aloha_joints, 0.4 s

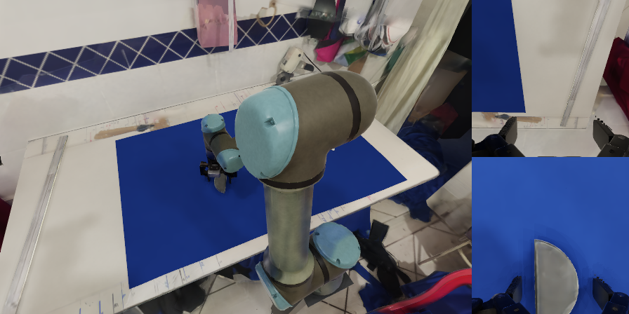R joints 95 -75 126 -141 -90 32, 442 -152 18, 0 0 -100, 44 90 0, 82. L joints 72 -127 111 -103 -81 -15, 373 385 446, 51 1 -86, -1 100 0, 87. Camera -119 -8 821, 61 -24 -75, -38 -93 -1
[1.264, -2.222, 1.936, -1.805, -1.415, -0.263, 1.00, 1.650, -1.313, 2.198, -2.462, -1.579, 0.552, 0.93]

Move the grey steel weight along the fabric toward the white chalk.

[1.264, -2.222, 1.936, -1.805, -1.415, -0.263, 1.00, 1.650, -1.313, 2.198, -2.462, -1.579, 0.552, 0.47]
